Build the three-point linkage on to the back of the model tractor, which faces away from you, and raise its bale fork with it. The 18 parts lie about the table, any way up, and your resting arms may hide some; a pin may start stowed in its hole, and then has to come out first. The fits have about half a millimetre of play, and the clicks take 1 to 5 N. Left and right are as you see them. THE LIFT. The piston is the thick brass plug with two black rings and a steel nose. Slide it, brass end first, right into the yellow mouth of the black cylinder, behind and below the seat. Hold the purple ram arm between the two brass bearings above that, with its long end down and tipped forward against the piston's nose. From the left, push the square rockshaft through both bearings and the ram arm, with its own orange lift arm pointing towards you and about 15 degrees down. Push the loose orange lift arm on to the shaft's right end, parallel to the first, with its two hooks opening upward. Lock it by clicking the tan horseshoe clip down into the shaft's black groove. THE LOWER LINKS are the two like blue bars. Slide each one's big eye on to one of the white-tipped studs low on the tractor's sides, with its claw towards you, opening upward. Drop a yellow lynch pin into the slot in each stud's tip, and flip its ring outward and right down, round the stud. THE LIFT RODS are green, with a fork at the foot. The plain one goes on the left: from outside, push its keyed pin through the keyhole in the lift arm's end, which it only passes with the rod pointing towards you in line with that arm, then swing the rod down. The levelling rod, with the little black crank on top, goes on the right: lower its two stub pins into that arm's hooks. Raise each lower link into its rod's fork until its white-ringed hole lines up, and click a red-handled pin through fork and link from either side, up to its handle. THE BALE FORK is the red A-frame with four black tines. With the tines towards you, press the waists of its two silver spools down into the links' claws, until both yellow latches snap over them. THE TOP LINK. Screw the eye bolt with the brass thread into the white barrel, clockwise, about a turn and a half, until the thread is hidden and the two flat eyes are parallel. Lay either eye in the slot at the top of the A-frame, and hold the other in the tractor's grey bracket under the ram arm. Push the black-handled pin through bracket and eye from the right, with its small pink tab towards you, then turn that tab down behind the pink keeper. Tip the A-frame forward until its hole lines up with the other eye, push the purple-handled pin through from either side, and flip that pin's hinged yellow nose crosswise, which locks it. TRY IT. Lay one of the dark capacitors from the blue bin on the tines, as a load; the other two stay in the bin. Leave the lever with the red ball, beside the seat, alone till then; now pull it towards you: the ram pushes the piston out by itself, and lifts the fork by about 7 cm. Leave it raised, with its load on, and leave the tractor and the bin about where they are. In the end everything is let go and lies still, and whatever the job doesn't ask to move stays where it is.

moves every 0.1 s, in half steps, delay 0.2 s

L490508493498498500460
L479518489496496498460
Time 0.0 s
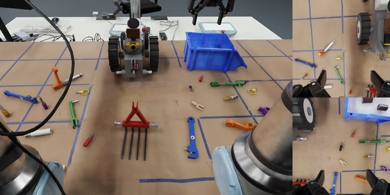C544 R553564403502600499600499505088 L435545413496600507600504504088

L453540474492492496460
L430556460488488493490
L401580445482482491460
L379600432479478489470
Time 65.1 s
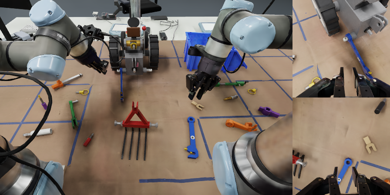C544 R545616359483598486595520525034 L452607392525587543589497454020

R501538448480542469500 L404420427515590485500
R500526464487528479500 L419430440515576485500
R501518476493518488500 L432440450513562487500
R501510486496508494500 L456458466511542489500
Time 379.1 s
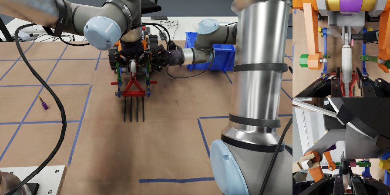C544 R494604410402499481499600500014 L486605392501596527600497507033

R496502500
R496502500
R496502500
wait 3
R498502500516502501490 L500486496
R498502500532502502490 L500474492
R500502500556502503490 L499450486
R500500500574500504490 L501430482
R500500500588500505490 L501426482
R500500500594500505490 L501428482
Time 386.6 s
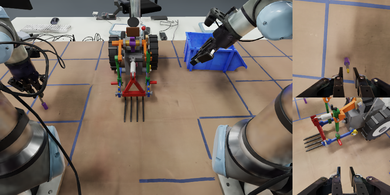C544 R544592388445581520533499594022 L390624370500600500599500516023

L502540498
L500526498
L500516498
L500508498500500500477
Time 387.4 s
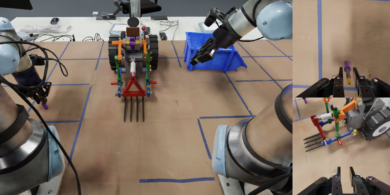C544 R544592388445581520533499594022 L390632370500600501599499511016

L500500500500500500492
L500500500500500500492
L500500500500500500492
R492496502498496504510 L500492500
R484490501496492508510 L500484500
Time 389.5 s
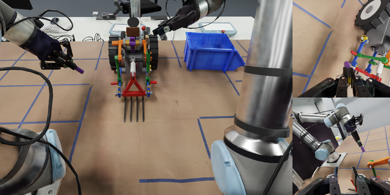C544 R506564395422516440449538577032 L436590378544581538569442543008

R461474510485484525500 L685368524512468419492
R476486507491490516500 L685368522510472416492
R486494503494494508500 L671378519508476420492
R494500502 L659386514506480426492
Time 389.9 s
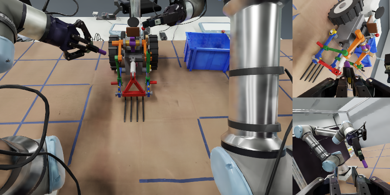C544 R498559397428497430434535566032 L458574382560561552539421547008

L630410509505486440492
L602428505504490452492
L568452502502494468492
L540470502501498480492
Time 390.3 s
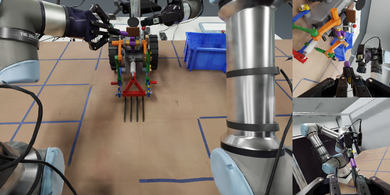C544 R497558397430494429432535564032 L476560385570539560509412547008

L522484501501498490492
L510492501
L506496500
L502496500
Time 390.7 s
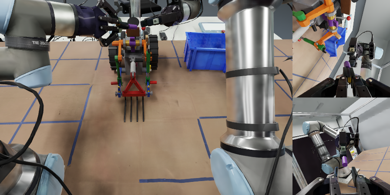C544 R497558397430494429432535564032 L483556385573531561499411547008

L502498500
hold
hold
hold
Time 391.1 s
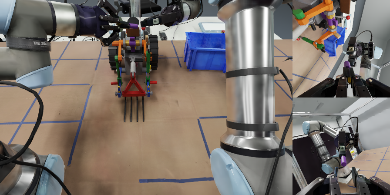C544 R497559397430494429432535564032 L483556385573531561498411546008

hold
R494496494
R489496489
R477494477
R466494466
R460494460
R458494458
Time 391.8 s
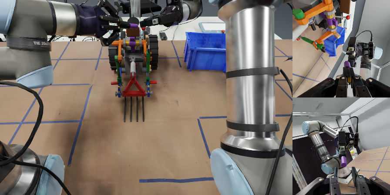C544 R496558396430494429432535564032 L483556385573531561498411546008

R462496460
R464496464
R471496470
R477496477
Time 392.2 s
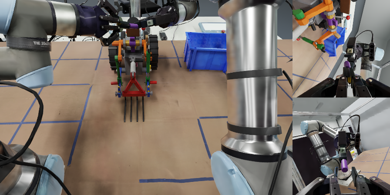C544 R491558391430494429432535564032 L483556385573531561498411546008

R483498483
R489498489
R494500494502500500469
R496500498502500500469
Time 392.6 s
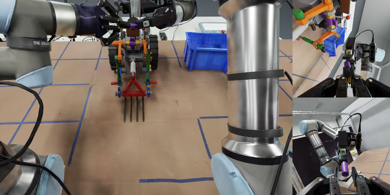C544 R488557388430494429432535564032 L483556385573531561498411546008

R498500498502500500469
hold
R500498500500500500476
R500498500500500500485
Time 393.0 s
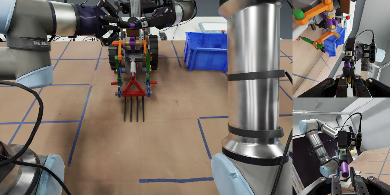C544 R488558388430494429432535564020 L483556385573531561498411546008

R500498500500500500485
R500498500500500500485
L500500500500500500515
L500500500500500500515
L500500500500500500515
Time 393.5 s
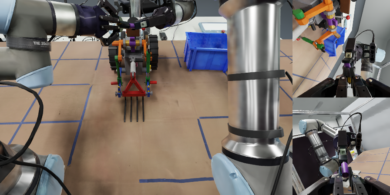C544 R488557388430494429432535565015 L483556385573531561498411546008

L500500500500500500515
L500500500500500500508
hold
hold
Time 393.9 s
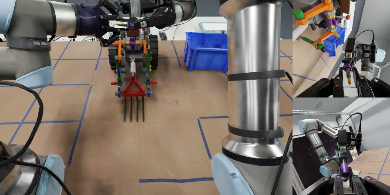C544 R488557388430494429432535565015 L483556385573530561498411546023

L492498496
L487494489
L469490476
L456484464
R502504498498502498490 L448496451507506512500
R506508498 L447510445515508525500
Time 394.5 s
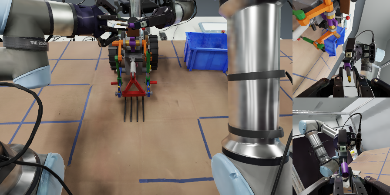C544 R488557388430494429432535564015 L482555384573530561498411546023

R524528493497510490490 L461546446529518550500
R545544488493518484490 L475578451542526570500
R575576478487530471490 L492618458555538593477
R602602469484542463490 L506646464564546609477
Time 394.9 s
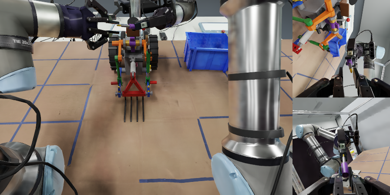C544 R489558388429495430433536565015 L476556378572534561508409541023

R612624466480550459490 L518666467568558622477
R614638464476554457490 L524676469568566628490
R592640469476554459490 L528678471564574627490
R569640476476552463490 L529676473560578625500
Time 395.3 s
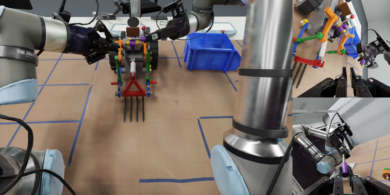C544 R499569385419502442450548571015 L476572374564548559552415513005

R537634486478548467490 L533664482552580617500
R512630493479546473490 L537652488546580611500
R496616498481540477490 L540626498537570594500
R488606501483536481490 L542604508530562580500
